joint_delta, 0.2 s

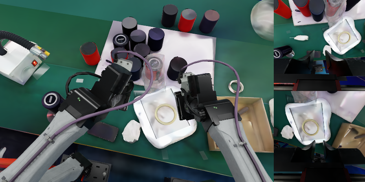R joints 21 79 65 -50 0 -2, 278 -122 137, 40 16 -90, 40 -92 1, 29. L joints -27 69 69 -55 -12 -16, 263 125 204, 60 -6 -80, -12 -99 -1, 42. Camera 51 19 797, 39 7 -92, 19 -98 0

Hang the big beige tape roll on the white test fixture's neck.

R424481509443451404499 L415496436601421433495
